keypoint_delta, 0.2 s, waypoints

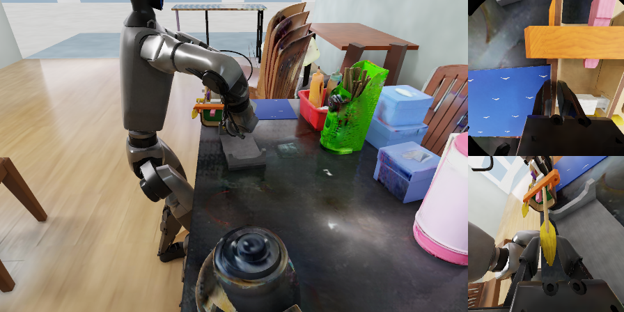R -24 423 847, -34 44 83, 79 62 -1, 25. L -32 461 1108, -1 98 -22, -100 0 3, 8. Camera 519, 0 54 84, 100 0 0

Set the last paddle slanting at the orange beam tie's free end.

R500502498540510511499480508 L500500500508500500492500500
